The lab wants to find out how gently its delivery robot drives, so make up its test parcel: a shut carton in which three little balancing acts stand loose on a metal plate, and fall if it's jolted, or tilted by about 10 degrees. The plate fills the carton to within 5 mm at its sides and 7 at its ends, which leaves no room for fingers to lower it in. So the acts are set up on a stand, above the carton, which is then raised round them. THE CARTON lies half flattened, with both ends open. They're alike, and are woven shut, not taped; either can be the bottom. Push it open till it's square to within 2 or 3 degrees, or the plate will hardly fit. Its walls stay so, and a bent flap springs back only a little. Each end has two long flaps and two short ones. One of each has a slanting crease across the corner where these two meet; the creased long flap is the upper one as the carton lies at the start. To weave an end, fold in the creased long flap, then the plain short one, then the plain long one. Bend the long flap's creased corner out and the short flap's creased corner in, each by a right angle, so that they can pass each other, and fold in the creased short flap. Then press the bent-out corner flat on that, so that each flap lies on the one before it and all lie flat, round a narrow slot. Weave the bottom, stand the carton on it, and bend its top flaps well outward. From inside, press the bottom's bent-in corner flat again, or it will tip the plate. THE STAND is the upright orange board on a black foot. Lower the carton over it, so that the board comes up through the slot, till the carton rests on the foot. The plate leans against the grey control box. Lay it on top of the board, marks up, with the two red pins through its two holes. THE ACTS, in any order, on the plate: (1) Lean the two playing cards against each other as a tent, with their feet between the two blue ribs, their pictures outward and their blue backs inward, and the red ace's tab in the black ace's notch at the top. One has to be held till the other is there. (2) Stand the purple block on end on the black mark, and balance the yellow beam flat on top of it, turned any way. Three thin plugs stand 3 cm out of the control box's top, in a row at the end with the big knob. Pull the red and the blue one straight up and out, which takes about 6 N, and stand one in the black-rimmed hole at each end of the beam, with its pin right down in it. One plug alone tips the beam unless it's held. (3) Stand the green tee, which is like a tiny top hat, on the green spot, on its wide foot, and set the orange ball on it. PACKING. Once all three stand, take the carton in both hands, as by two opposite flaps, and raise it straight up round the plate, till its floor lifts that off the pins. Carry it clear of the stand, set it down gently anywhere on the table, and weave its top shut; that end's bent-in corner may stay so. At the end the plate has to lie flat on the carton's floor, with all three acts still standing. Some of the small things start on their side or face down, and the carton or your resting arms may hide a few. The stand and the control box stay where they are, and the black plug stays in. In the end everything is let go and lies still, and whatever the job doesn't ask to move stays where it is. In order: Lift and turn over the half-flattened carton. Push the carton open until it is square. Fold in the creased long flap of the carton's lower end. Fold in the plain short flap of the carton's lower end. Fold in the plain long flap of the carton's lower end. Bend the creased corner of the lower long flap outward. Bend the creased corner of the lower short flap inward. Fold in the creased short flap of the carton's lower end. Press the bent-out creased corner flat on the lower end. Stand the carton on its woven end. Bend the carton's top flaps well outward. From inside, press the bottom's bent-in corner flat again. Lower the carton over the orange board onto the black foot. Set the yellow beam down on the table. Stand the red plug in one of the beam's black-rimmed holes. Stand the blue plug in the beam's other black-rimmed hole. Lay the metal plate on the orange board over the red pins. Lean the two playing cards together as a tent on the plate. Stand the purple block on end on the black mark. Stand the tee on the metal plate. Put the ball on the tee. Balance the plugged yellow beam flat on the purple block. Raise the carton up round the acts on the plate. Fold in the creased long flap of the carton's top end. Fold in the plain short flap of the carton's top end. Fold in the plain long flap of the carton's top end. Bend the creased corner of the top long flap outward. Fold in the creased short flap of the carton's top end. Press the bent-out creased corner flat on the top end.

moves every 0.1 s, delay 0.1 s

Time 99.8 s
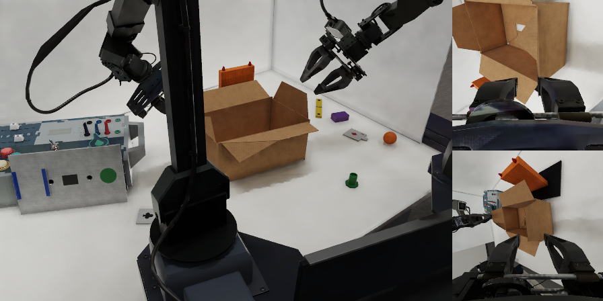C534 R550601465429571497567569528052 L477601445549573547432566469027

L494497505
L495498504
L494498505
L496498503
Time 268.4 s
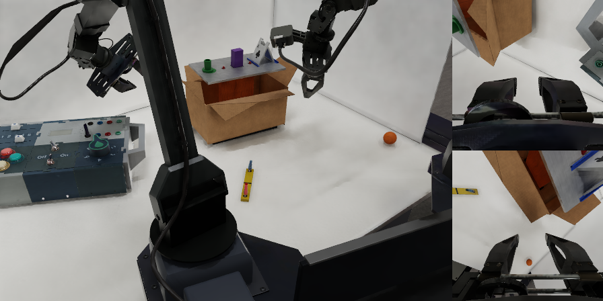C534 R552607477492597524517478596058 L446600473532565569432566468029

R527513499499495494500
R532515498498494493500
R538518499498494491500
R528513500498497494500
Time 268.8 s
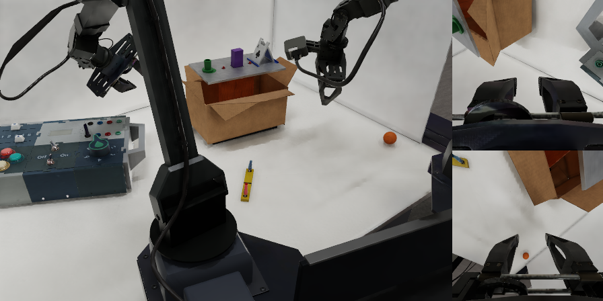C534 R562611477499597523509478597058 L446600473532565569432566468029

R528514499498496494500
R532517497497495493500
R539520498496495491500
R528514498497496494500
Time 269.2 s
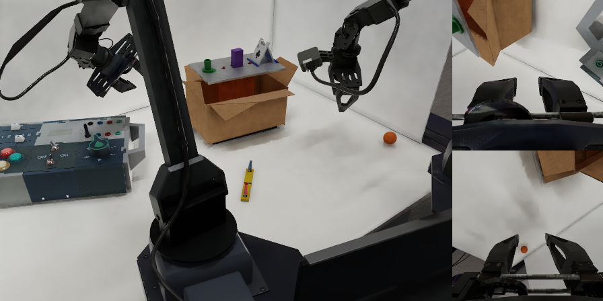C534 R573616477505598520502479598058 L446600473532565569432566468029

R528514497496497494500
R533517497495496493500
R539520497495496492500
R529516497496498494500
